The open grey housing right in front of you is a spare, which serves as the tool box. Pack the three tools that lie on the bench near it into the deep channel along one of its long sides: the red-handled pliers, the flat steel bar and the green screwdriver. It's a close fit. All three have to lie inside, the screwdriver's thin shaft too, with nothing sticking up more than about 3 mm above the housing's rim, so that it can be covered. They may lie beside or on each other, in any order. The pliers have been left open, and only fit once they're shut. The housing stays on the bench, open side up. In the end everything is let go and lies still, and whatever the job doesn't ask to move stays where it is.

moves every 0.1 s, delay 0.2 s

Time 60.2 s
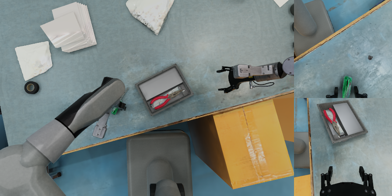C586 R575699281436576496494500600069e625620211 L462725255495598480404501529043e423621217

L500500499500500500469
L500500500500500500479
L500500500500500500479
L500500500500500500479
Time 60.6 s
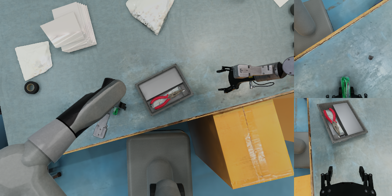C586 R575699281436576496494500600069e625620211 L462726255494598481404500529021e424620218

L500494499
L500488500
L499484501
L499484500
L499490500
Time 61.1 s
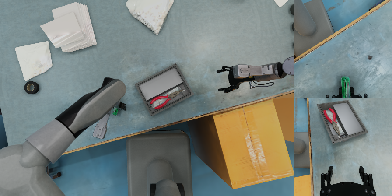C586 R575699281436576496494500600069e625620211 L462723255494598480404500529021e424619217

L499490500e502488500
L499487500e502486499
L500484502
L500484501
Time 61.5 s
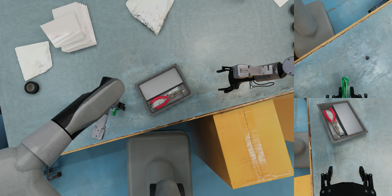C586 R575699281436576496494500600069e625620211 L462719255494598480404500529021e423615217

L500490500
L500495500
hold
hold
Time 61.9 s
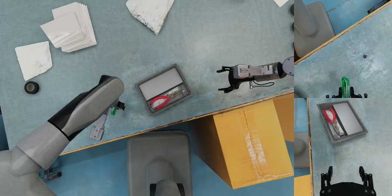C586 R575699281436576496494500600069e625620211 L462714255494598481404500529021e424611216

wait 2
L502500501500499499490e500500500
L508501503501497498490e502501501
L517501506501493496490e504501503
L526501509502490494490e506501504
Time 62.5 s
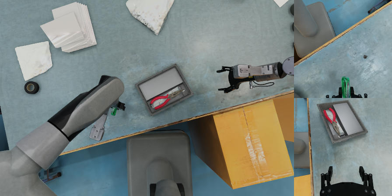C586 R575699281436576496494500600069e625620211 L463714255495598481404501528021e424610216

L534500514503487492490e508501505
L541499517503484490490e510501506
L545497521503482489490e512502507
L548495525503479489490e513502508
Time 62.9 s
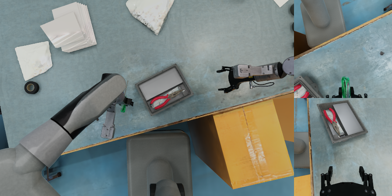C586 R575699281436576496494500600069e625620211 L474714259508598484401510511021e426611218

L550493529503476488490e515502508
L551492532503474488490e516502509
L548491534502472489490e517503509
L546490535500471489490e519504509
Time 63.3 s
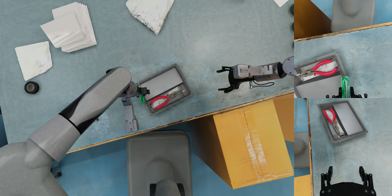C586 R575699281436576496494500600069e625620211 L494711270528596494406527479021e431611221

L542490536499470490490e519504509
L537491535498468491490e520504508
L532492532497468492490e520504507
L526495529495468493490e521505507
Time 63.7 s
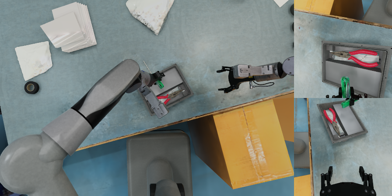C586 R575699281436576496494500600069e625620211 L512707285542590510429539441021e439613224

L522498524493468494490e521505507
L518501517491469496490e522505506
L515504509489470497490e522505505
L513506502487472498490e521506505
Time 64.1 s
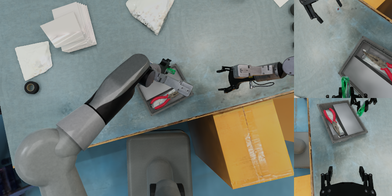C586 R575699281436576496494500600069e625620211 L520705296543588522464539415021e445614226

L511508496486474500490e521506504
L511508489485476500490e520505503
L511509483485479501490e519505502
L510508479485481502490e517505502
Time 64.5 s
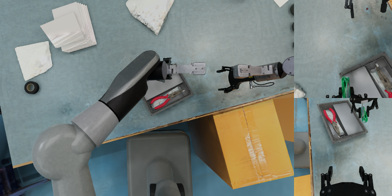C586 R575699281436576496494500600069e625620211 L525708296534592521510519402021e454616228

L511507476485483502490e516505501
L510505475485486502490e515504501
L510504476486489502490e513504501
L509502478489491502490e511503500
